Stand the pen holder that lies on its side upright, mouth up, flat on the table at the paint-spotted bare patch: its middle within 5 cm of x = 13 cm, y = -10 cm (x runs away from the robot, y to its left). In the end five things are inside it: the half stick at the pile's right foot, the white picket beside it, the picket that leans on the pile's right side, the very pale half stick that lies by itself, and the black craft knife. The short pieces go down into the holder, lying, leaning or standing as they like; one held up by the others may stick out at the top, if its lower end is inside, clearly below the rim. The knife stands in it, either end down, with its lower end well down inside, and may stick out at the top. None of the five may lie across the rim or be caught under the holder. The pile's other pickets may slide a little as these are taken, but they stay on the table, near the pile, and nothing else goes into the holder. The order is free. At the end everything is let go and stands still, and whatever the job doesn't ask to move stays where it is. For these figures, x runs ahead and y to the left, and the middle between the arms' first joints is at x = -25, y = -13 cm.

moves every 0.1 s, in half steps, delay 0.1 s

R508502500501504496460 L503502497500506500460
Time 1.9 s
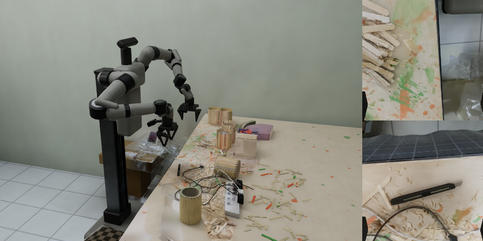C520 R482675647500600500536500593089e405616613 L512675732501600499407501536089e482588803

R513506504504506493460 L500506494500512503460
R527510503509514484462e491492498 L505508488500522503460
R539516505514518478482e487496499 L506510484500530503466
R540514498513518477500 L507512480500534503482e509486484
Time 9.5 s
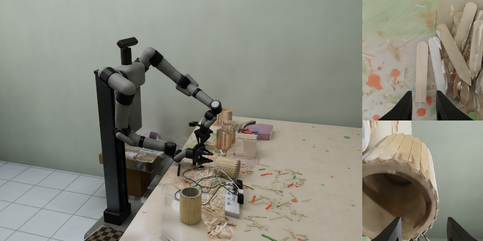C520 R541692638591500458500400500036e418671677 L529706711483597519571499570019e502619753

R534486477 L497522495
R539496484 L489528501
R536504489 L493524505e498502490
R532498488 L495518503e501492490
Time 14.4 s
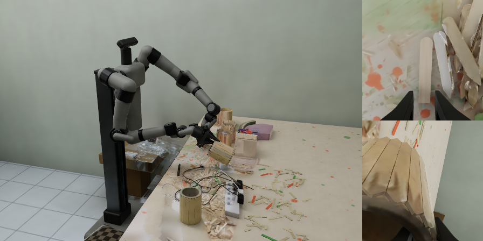C520 R548671638590536475538407503016e417668663 L529709710483597518571499570017e502612747

L497514500e496498483
L499512501e498496482
L500510503
L504506498
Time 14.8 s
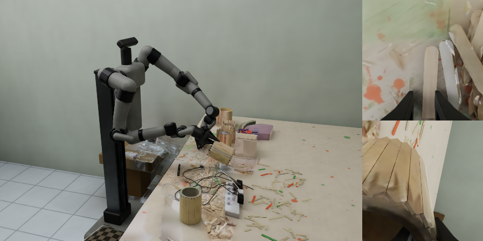C520 R548671638590536475538407503016e417668663 L528712710481596518571500570017e502612745

L503510500
L501508501
L496506502
L496504502
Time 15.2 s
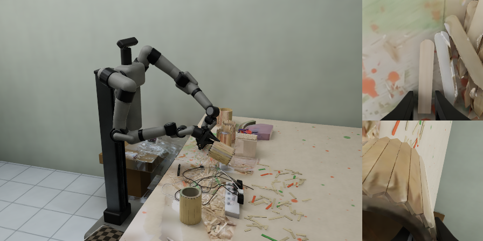C520 R548671638590536475538407503016e417668663 L529713709483597518571499570017e502613744

L497504503
L497504503
L496504502
L496504502
L496504502
L496504502
L496504502
L496504502
L496504502
L496504502
L496504502501500501489
L497504500501500501489
L500500503
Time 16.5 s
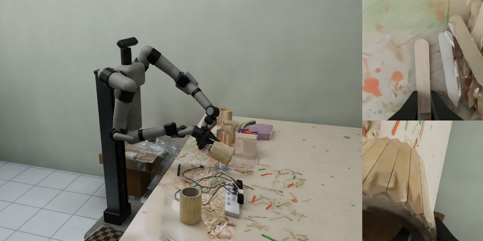C520 R548671638590536475538407503016e417668663 L529712709482597518571500571010e502613744

L500502506
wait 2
L500494503
L500488503
L500470503499500499500
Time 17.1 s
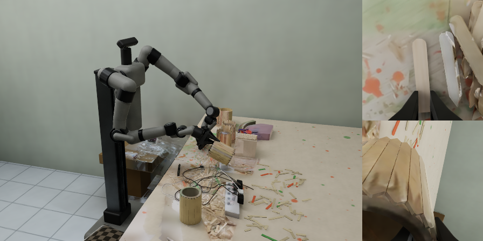C520 R548671638590536475538407503016e417668663 L528712709482597518571500570009e502612744

L504452504498498496500
L515430510497494492500
L518418516495492490500
L518430519497494492500e503430535
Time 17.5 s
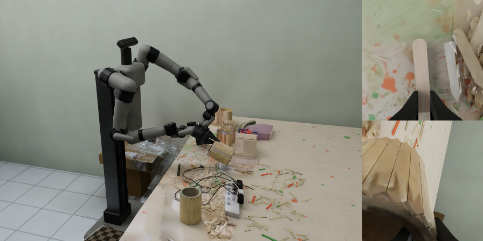C520 R548671638590536475538407503016e417668663 L526704710482597516570501572009e503606750

L518448516498494493500e498446523
L510470504
L505484494
L507490495
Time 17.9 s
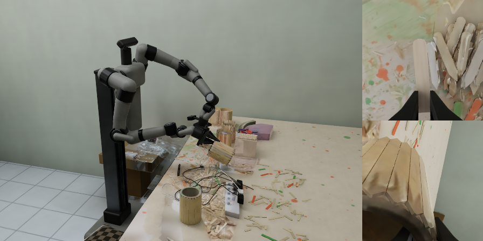C520 R548671638590536475538407503016e417668663 L528697713484598515567500574009e503597755

L504492496
L504492496
L504492493
L504492496
L503496497
hold
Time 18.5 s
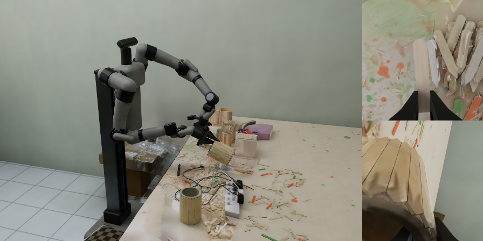C520 R548671638590536475538407503016e417668663 L528696713484598514567500574009e503597755

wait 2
R496500510500498506490 L500492508
R490500520499496513490 L502486515
R481500539500490524490 L508470534498496496500
R473504557500484533490 L507460549498494496500
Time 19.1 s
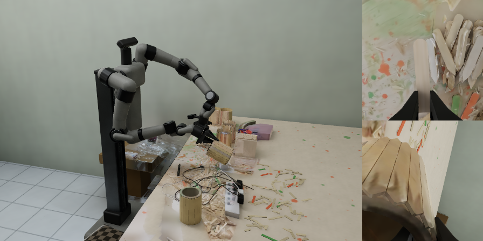C520 R547670640588542477544410503016e416668662 L528693713485598513567500574009e503594758

R472502558500484533490 L513452560498494496500
R473500557499486531490 L516450560498494496500
R484500539500490521490 L508466539
R484500539500490521490 L505466539497496500500
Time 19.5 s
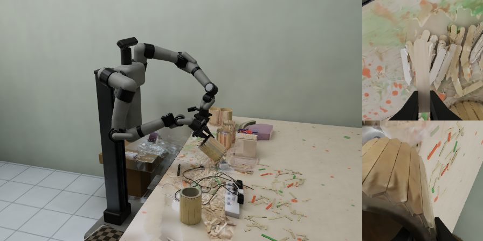C520 R542671651578560485562422509016e415667660 L530685724488599512565498576009e500586767

R477504547500488530490 L501460547496496499500
R484498542501488520490 L504466541
R484496539501488520490e514488478 L510468546500496497500
R473506548500486533490e521484473 L504464547499496499500
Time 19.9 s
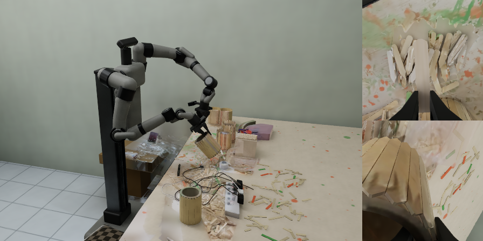C520 R538671659568573491573433514016e418666657 L531678731489599509562499578009e497581775

R471506563501484535490 L504466538
R473508557500486533490 L508476536
R475518558502484534490 L500490518
R475522558501484535490e539470468 L497496503
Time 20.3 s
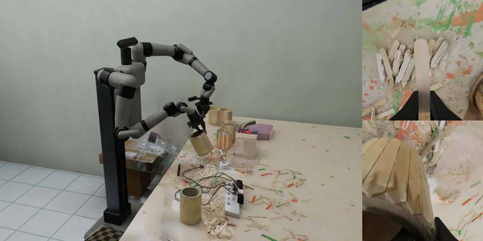C520 R532672671549587497585453523016e423662652 L532672738490599509560499580009e494577779

R473526557501484535490e552426412
R473524548499486537490
R476524530495488536490
R478522537495488536490
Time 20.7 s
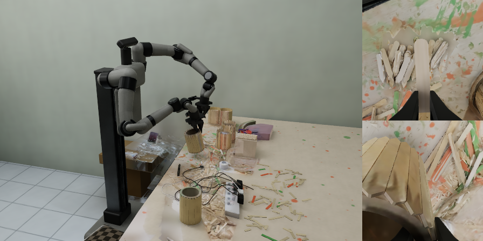C520 R526678685525597504591475534016e433650641 L532672738490599509560499580009e494577780

R479524538496488529490e560428478
R483530531497490524490
R493536523499496513490
R495540520
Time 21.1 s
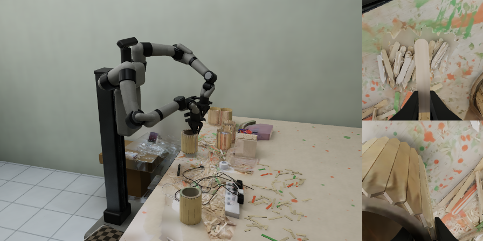C520 R521684692505600503591494542016e444637636 L532672738490599509561500579009e494577780

R494538513e512478495
R500530508e515466489
R503514497
R509506490
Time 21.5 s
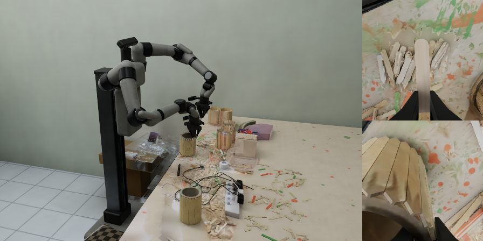C520 R520690695503600503590496544016e446635636 L532672738489599509561500579009e494577779

R503508497500504500515e508482494 Le497492495
R501510496501504501515e507482495 Le497492495
R503504494500502500514
R498508496 L504502501
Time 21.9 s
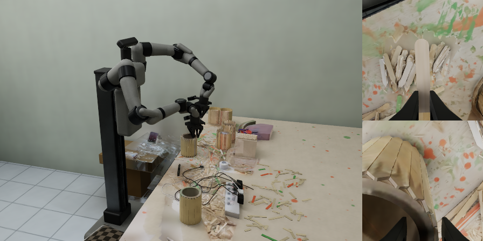C520 R521689695504600504590495543028e447632636 L530672738488599509562500579009e494576779

R498508496 L504502501
R501508496
R500508497
R497492500
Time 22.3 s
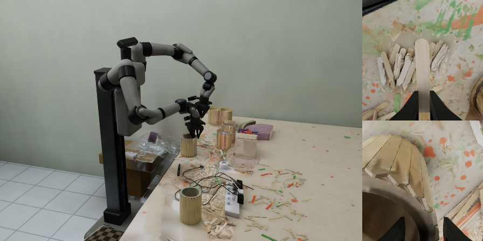C520 R521690694504600503590495542030e447632635 L531672738489599509561499579009e494576779

R499476501
R499464499
R500460500e518446486
R500466497e519438485
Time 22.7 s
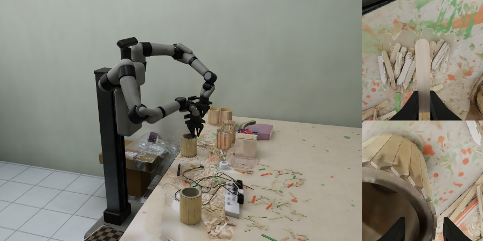C520 R520686695504600504591495542030e448629635 L531672738489599509561500579009e494576779

R507468495
R505480494
R499490499e508468494
R496490502e510460495
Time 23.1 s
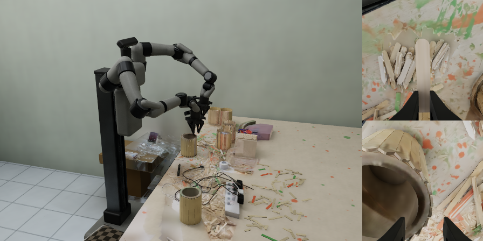C520 R521681694504600504591495542030e451621633 L531672738489599509561500579009e494576779

R504484498
R504490493
R500492497
R499490499e507466498
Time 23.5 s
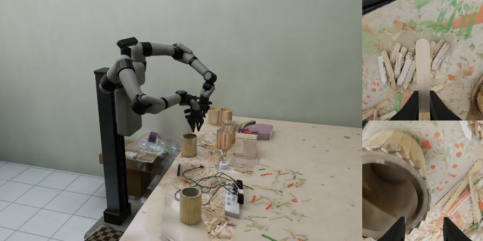C520 R521679695504600504591495542030e452616632 L531672738489599509561500579009e494576779

R499490499e510460498
R504490496
R504498496
hold
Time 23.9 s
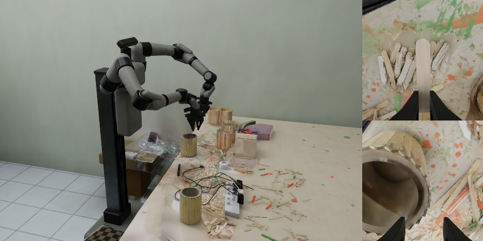C520 R521677695504600504590495542030e453612632 L531672738489599509561500579009e494576779

hold
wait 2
R488500484506504503500
R478500467511506502500
R470500444514510502500 L495500488496500496500
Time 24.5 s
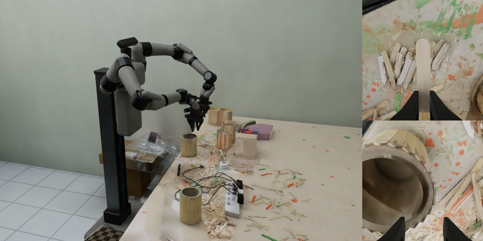C520 R520677692503600506591495540030e451611630 L531672738489599509561500579009e494576779

R458506441517512508500 L489500474493502493500
R455508436517514508500 L482500466494504495500
R471508458510508504500 L489500479
R469508459512506505500 L484502464494504492500
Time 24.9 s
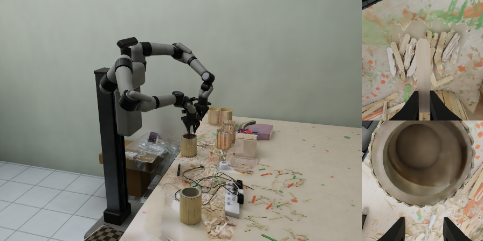C520 R514677680502599516595493531030e439609621 L530672733493600505562500578009e493575779

R465504458520508505500 L474502442489506488500
R461508433519514506500 L466502430487508488500
R468512452510508506500 L482500457492504491500
R472518459512508505500 L481502459494504492500
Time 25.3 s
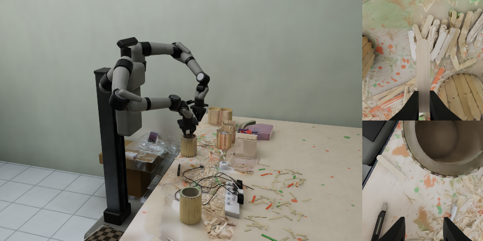C520 R508677670500596527597493524030e428606617 L526673722502600498565501576009e493574780

R478520456519510503500 L476502443489504488500
R472530432519514506500 L465502431487506488500
R477526450510510506500 L476502457494504492500
R481526459512508505500 L481502461495504493500
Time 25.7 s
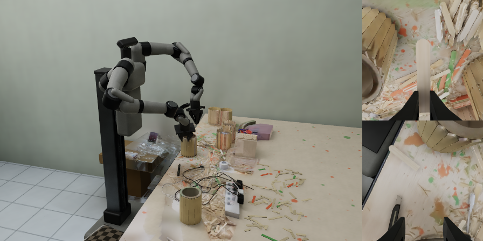C520 R504680660501593537598493516030e421605614 L523673712510599490567501574009e493574779

R485526457519508503500 L476504449492504491500
R481538435517514508500 L467506435491506489500
R479532452512510508500 L475506456494506492500
R482526463514506505500 L480508466
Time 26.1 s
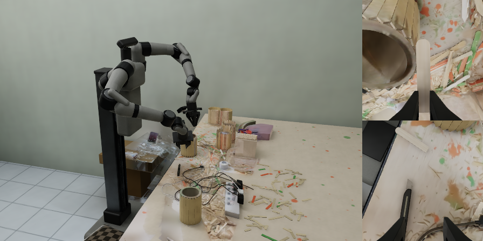C520 R502685650501588547600495508030e418606614 L519673701517597484569500572009e494575777

R483528456519508503500 L481510461
R478540438517514508500 L475512450500502500500
R477532463512508508500 L480508466
R478530467513504506500 L489524479
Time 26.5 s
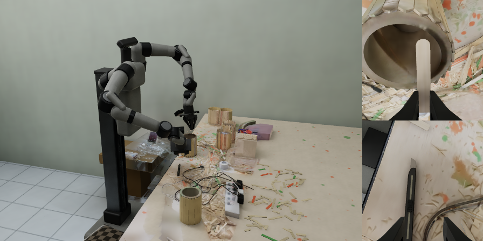C520 R500690639504583556600496499030e417609614 L515675693518597483571499570009e497578772

R482530463517506505500 L493542483
R479536460513508506500 L491544486
R482534490509502505500 L490542491
R494526510506496503500 L497540500
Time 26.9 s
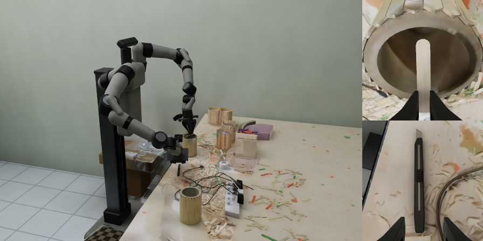C520 R497696630506578562600498493030e417613614 L514681689517597482571500571009e499583769

R498518511 L499538504
R495516503 L494532500
R492518500 L496524499
R493514505 L494516500
